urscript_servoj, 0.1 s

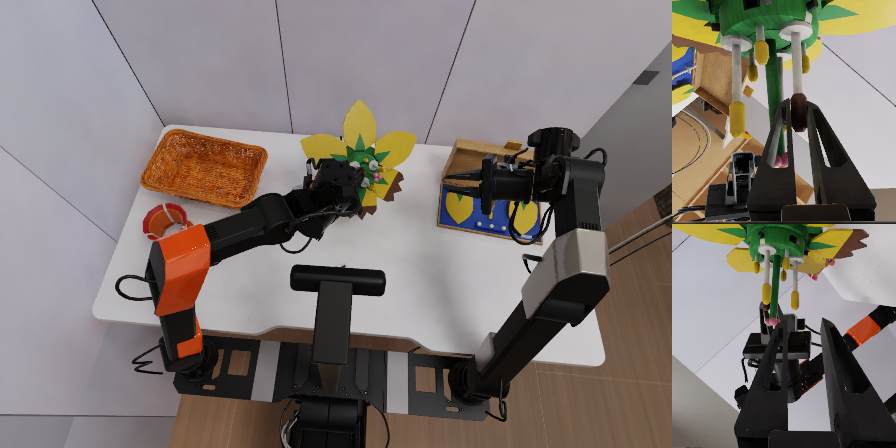R joints -5 104 -113 72 64 62, 326 -203 273, 25 87 -42, -65 -17 -74, 19. L joints -59 105 -102 20 30 -135, 332 -25 275, 82 -41 -41, 55 35 76, 9. Camera -106 -4 889, 46 2 -89, 8 -100 1
servoj([-0.0851, 1.8098, -1.9663, 1.2543, 1.1225, 1.0752]) # right
rq_move(204) # right
servoj([-1.0317, 1.8406, -1.7815, 0.3561, 0.5294, -2.3625]) # left
rq_move(231) # left

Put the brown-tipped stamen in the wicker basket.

rq_move(202) # right
servoj([-1.0474, 1.8435, -1.8082, 0.3827, 0.5421, -2.3699]) # left
rq_move(255) # left
